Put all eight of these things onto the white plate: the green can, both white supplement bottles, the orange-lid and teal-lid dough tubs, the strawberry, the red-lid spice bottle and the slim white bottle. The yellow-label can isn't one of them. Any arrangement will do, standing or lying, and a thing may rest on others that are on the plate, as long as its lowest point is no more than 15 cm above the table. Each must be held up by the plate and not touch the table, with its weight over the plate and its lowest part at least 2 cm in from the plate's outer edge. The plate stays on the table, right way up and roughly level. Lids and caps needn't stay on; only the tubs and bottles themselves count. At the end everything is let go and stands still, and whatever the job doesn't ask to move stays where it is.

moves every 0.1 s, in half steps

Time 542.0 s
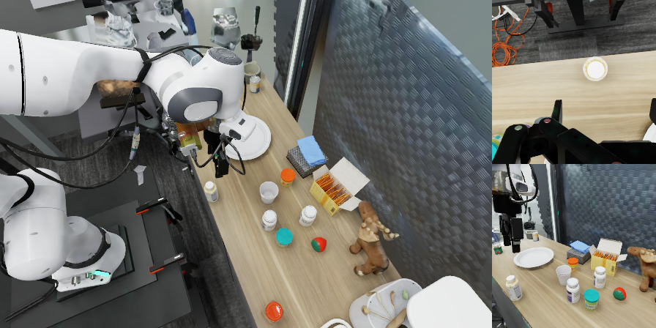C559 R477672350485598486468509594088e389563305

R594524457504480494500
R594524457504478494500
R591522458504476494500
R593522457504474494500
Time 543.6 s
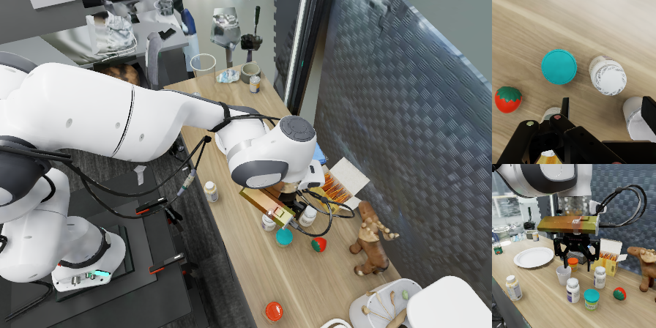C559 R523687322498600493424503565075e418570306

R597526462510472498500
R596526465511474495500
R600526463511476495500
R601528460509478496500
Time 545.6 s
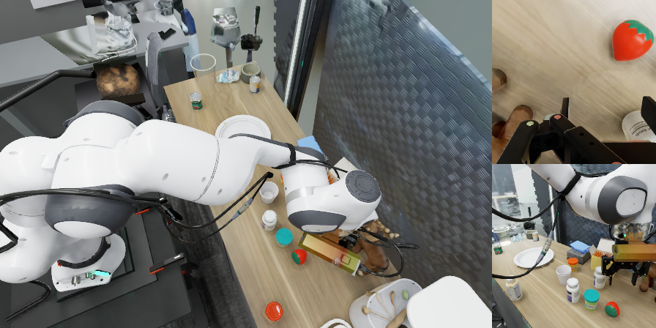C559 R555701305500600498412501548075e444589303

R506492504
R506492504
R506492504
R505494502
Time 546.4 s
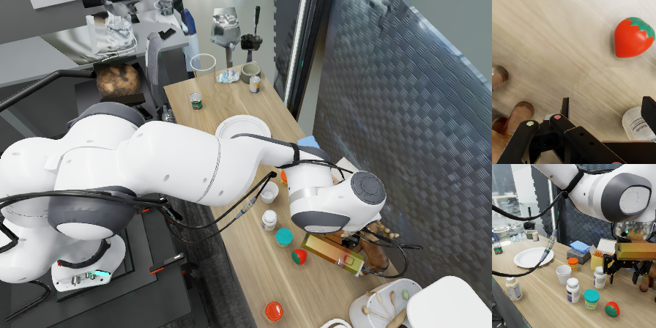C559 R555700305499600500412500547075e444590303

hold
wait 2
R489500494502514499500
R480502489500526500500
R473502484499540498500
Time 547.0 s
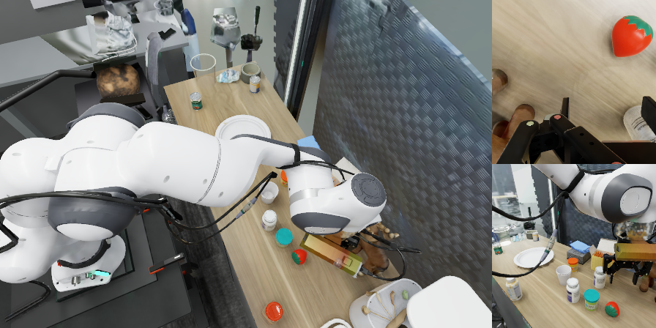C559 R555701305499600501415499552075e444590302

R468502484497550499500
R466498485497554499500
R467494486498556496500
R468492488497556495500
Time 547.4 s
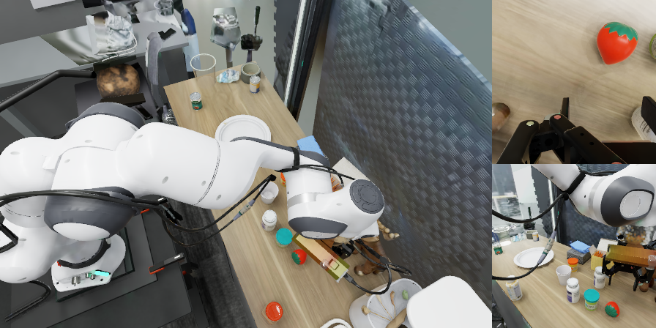C559 R553702303497600502431497572075e444589302

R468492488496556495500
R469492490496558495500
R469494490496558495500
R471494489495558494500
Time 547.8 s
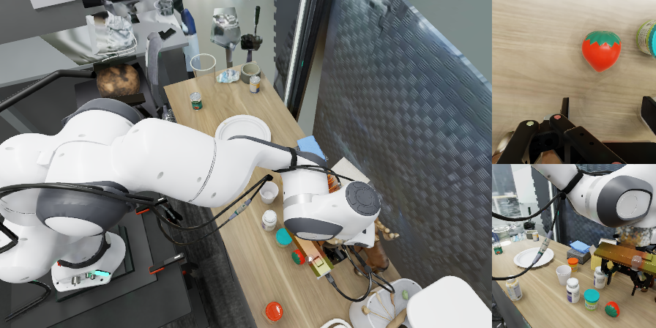C559 R550702301497600501453497588075e442588303

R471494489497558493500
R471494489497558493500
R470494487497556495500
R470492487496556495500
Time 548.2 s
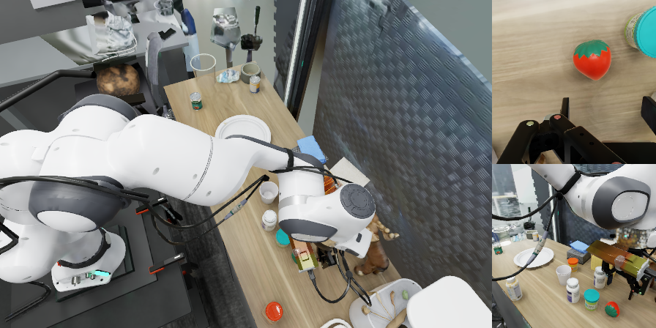C559 R548702300497600501478498598075e441586304

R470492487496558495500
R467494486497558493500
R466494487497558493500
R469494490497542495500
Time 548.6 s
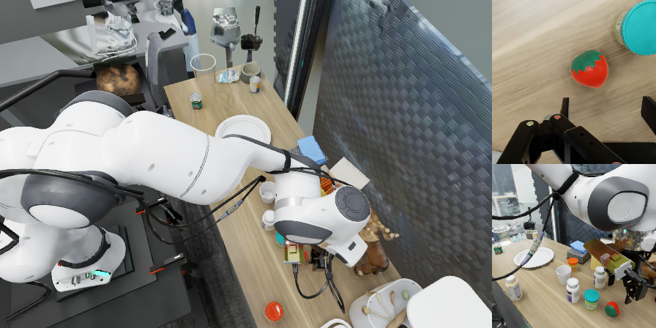C559 R546702299498600501505499600075e439585305

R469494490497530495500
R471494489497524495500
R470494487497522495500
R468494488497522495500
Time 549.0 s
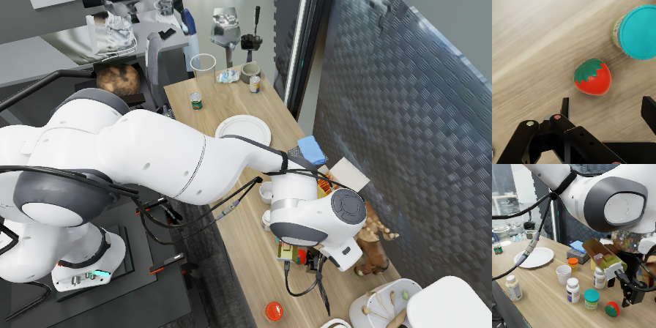C559 R543702297497600501516499599075e438584305

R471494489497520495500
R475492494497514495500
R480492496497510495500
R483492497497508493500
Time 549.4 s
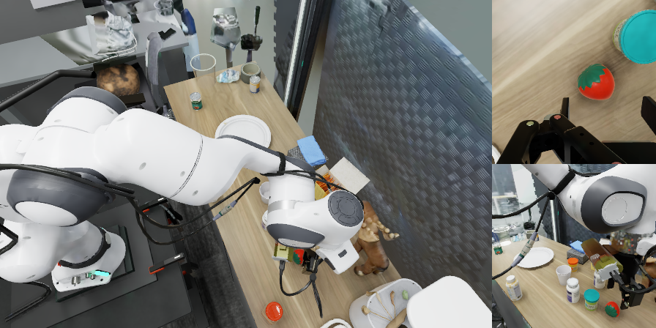C559 R542702297497600501520499598075e437583305

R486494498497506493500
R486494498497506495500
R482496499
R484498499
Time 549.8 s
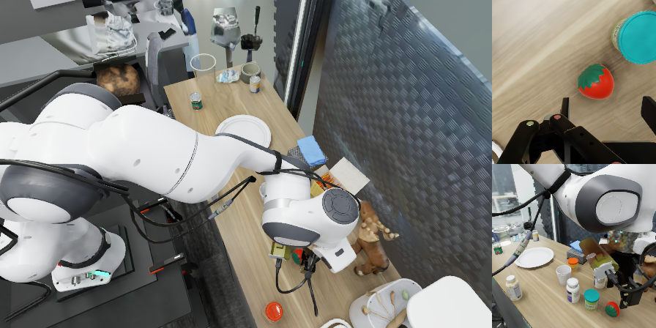C559 R541701297500600500523500597075e435581305

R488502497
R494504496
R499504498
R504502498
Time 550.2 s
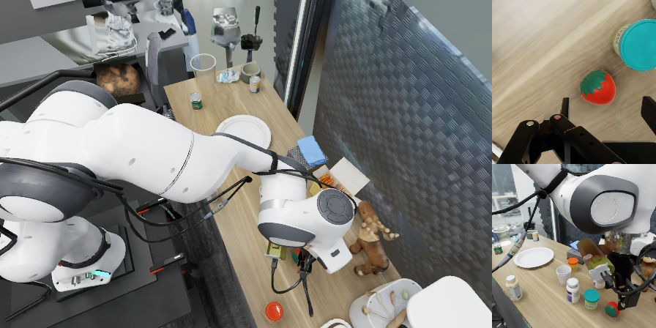C559 R539701296500600500523500597075e434580305

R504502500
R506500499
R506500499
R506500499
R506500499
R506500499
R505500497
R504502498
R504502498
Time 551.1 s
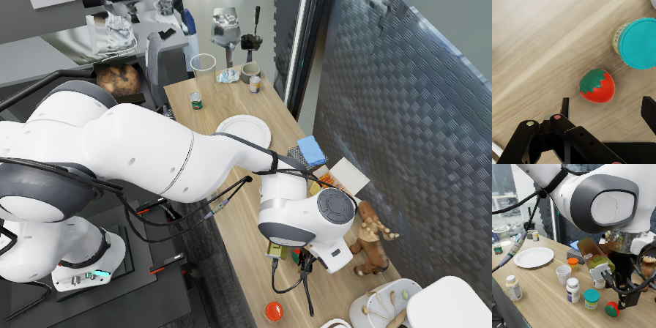C559 R540701296500600500523500597075e434580305

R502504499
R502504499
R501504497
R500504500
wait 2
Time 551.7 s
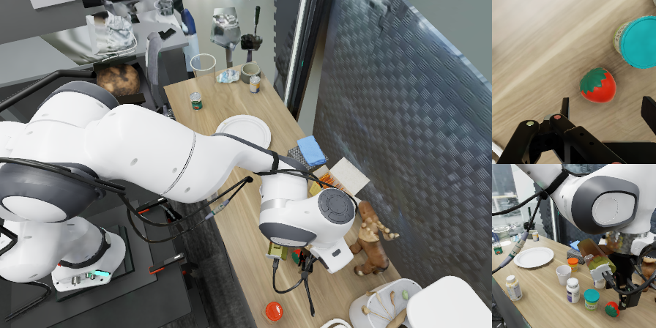C559 R540702296500600500523500597075e435581306

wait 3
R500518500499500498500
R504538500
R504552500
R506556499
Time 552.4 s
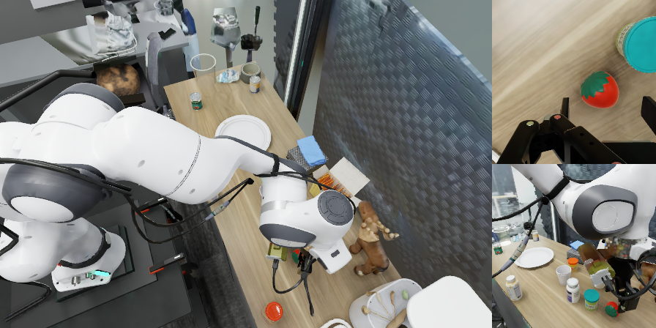C559 R540706296499600499523501597075e436582306

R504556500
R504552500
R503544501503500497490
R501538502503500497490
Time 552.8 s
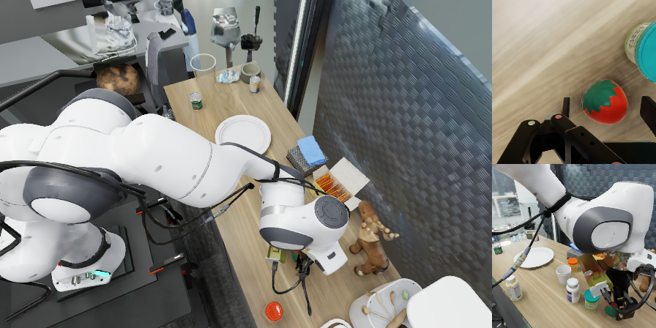C559 R540713296498600498522502597069e440585307

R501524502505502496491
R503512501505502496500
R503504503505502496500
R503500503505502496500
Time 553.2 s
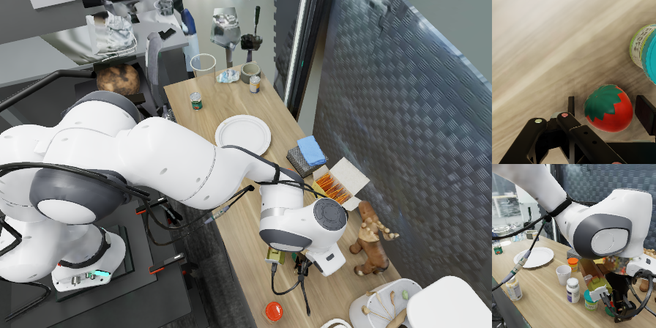C559 R539716296498600498522503597064e441586307

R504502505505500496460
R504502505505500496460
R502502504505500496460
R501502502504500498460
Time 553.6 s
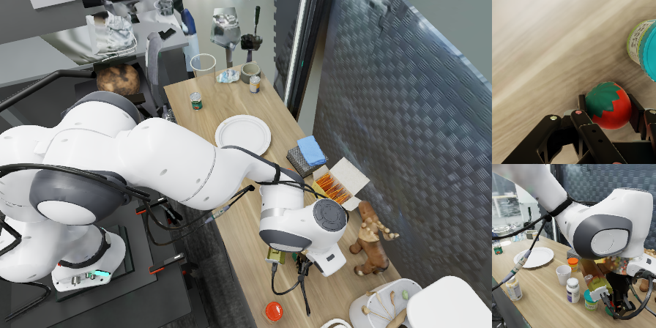C559 R540715296499600499523501597043e441586306

R496504502504500498460
R496504500502498499460
R489480501501498502460
R483456501500498504460
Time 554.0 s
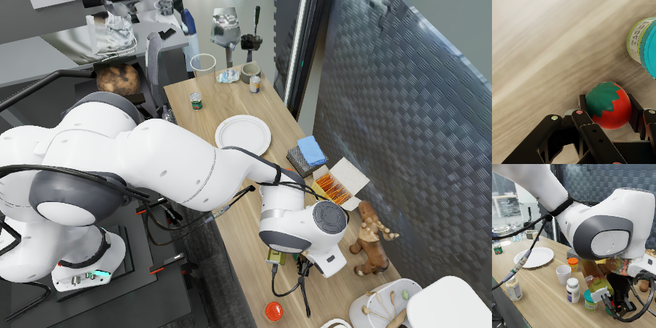C559 R541715296500600500523500597043e440586306

R484414503
R482374504
R477358513
R474360521
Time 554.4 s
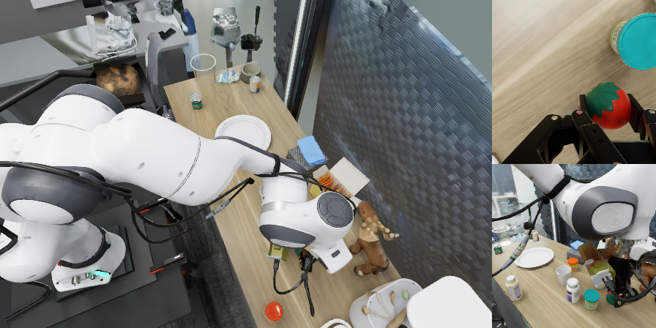C559 R541702298501600502522498598043e435581305

R470388536495496504490
R467414548495496503490
R457446564493494503490
R448466574494492505490
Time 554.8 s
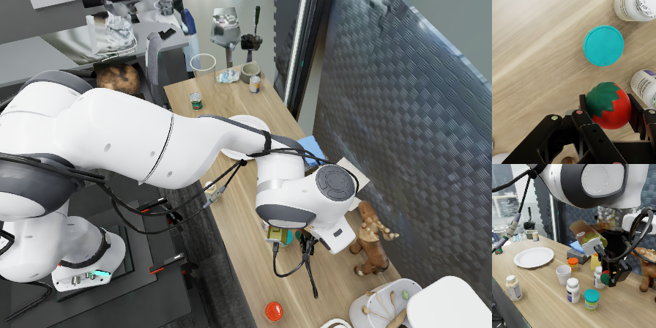C559 R539690307502600503518496598043e428576306

R443476577492492506490
R443484577494490505490
R444486574493490503490
R446490573493490503490
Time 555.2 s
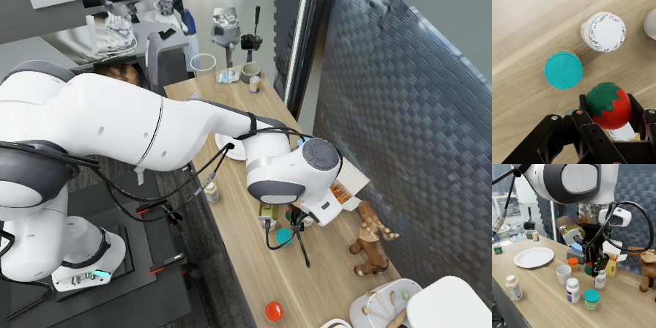C559 R533690321500600503511497599043e425574309

R450490574492488502490
R453492575493488499490
R455492574493486499490
R455494574493486499490
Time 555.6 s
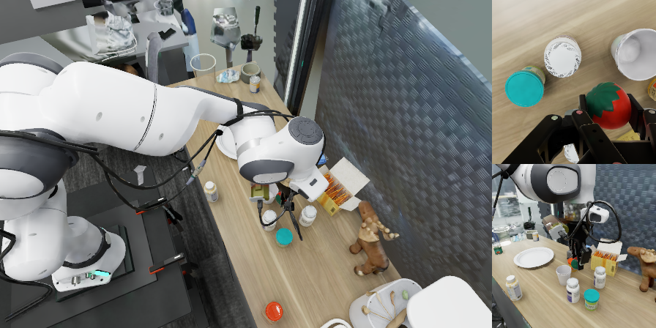C559 R527691335499600503502497600043e422573311

R456494573493486499490
R459494574494486496490
R459494574494486496490
R459494574494484496490
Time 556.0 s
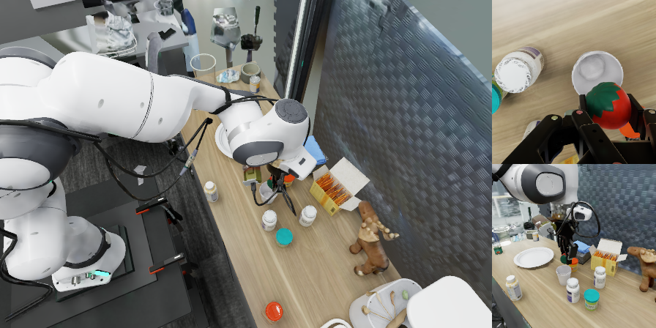C559 R521692349499600503492497600043e420573314

R459494574494484496490
R473490546494490496490
R474492545492492497490
R472492550492490497490
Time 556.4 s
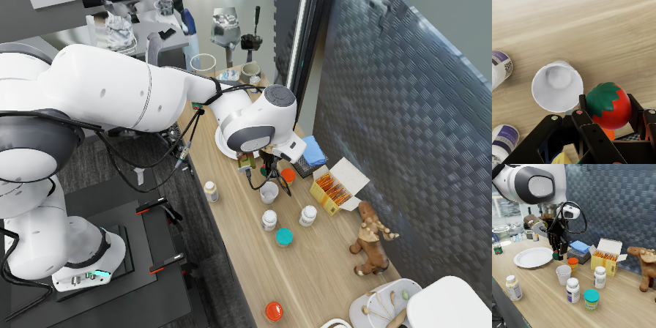C559 R516693360499600503484497599043e419573316

R469494563494488496490
R475494547494492496490
R477498550494492496490
R477500555492490497490
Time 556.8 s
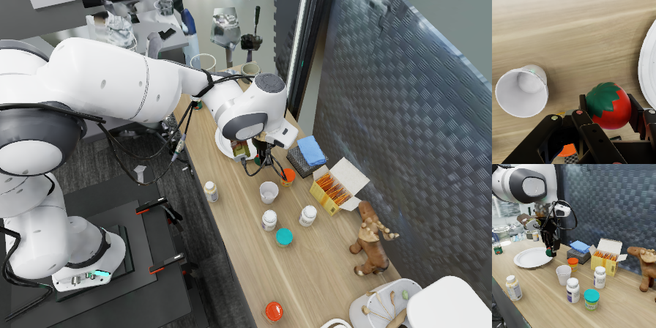C559 R511693370499600503477497597043e418573318

R474502567492488497490
R473506576494488496490
R476508582494488496490
R481510584494490496490
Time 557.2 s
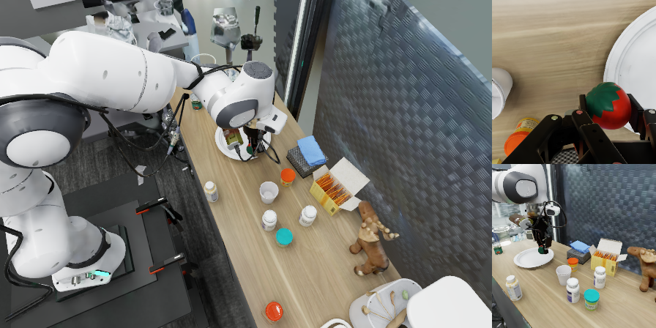C559 R504694382499600503469497595043e418573321

R495506557494494496490
R498510558494496496490
R498512563494496496490
R493516576494494496490
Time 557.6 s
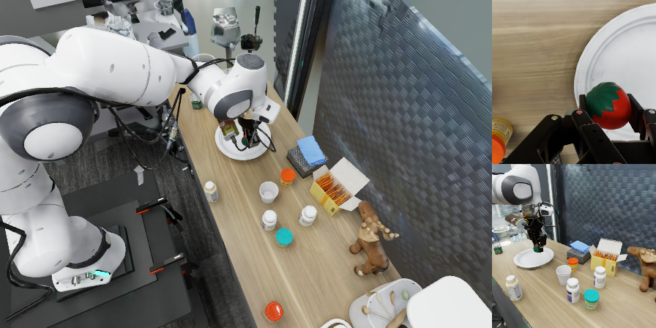C559 R501696392499600503465497593043e419575325

R499512560494496496490
R500520562494498496490
R501526564495500494490
R500532566495502494490
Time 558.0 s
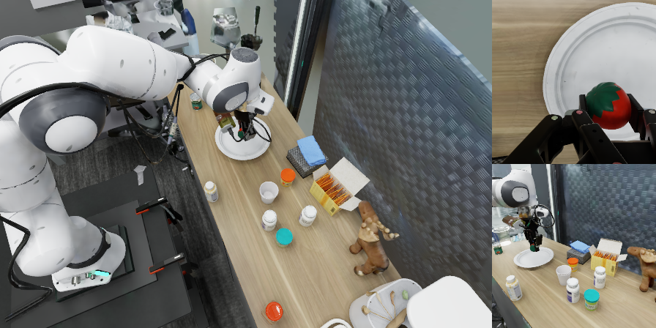C559 R497699402499600503462496592043e420577329

R503524549493502494490
R507528539494502496490
R512528530494504496490
R514530526496504495490
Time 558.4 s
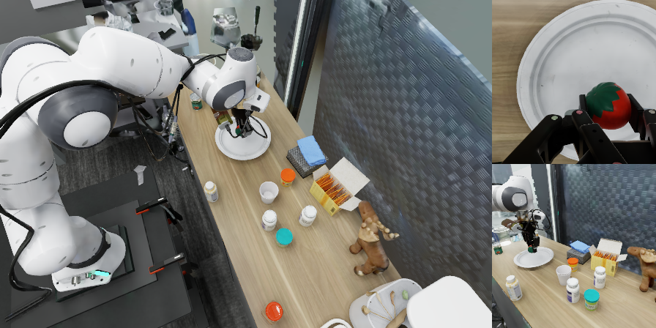C559 R495704408499600503461496592043e422580332

R514526522496504495490
R513524514494504496490
R512520508494504496490
R513518505493502494490
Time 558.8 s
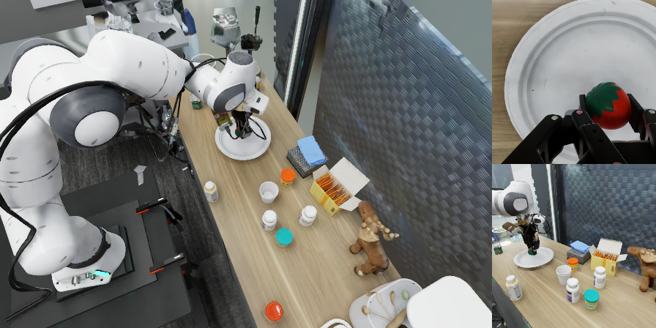C559 R494708410498600503462496592043e424582334

R514516502493502494490
R512516503492502497490
R512516501492504497490
R514514502494504496490
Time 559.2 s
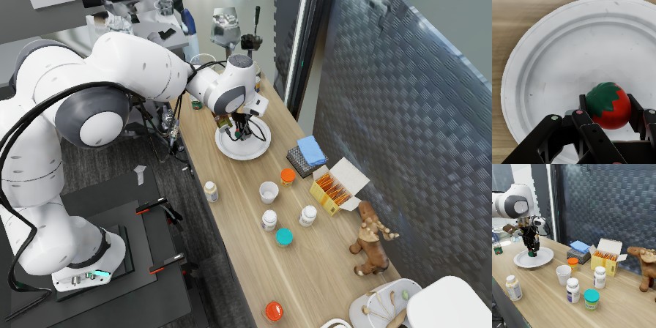C559 R494711410498600503462497592043e425583335

R514508502494504496490
R515502504493504494490
R517498503493502494490
R517498503493502494490
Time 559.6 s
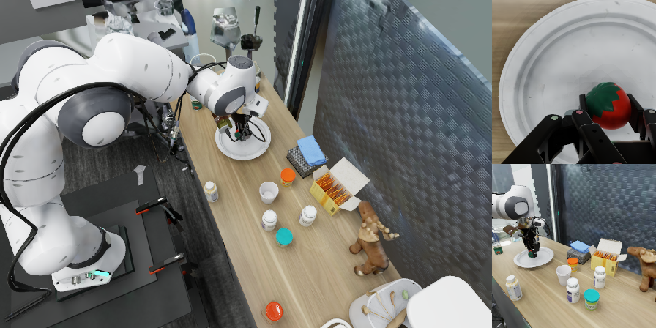C559 R494712410498600502462497592043e425584336

R516498501494502496490
R512500501494502496490
R507500497
R505500496
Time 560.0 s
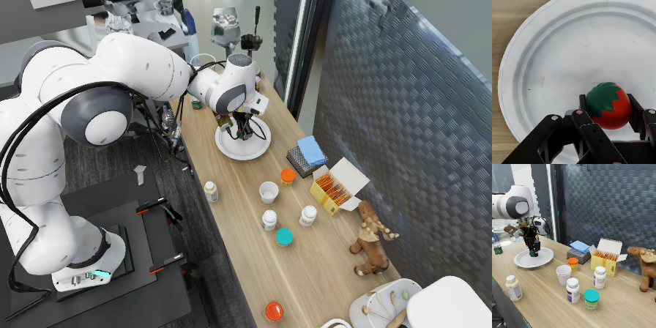C559 R496712411501600501462500593043e426584337

R499498494
R497498495
R497498495
R498498496
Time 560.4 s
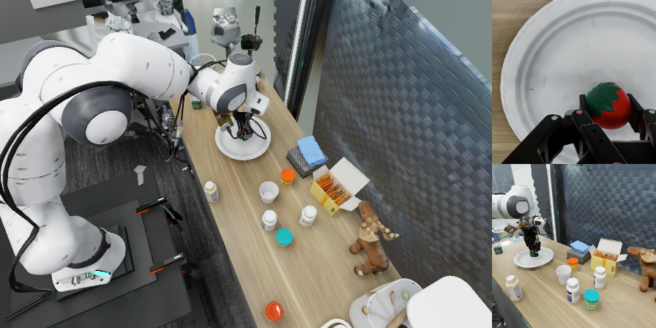C559 R496712410500600499463501593043e426585337

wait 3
R502506504
R504514509502500499490
R504520509
R504526509
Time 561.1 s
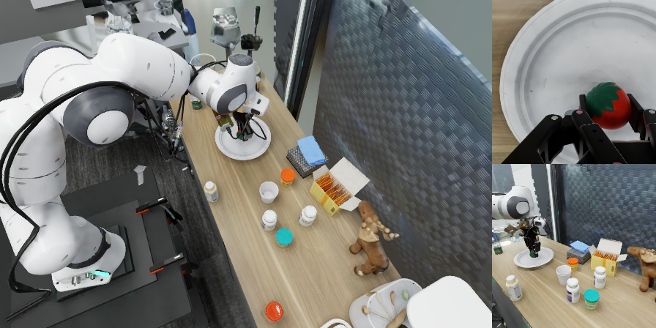C559 R496713410500600499463501593043e426585337

R506524508502500499515
R507518510502500499515
R507510510504500498515
R507504510504500498509
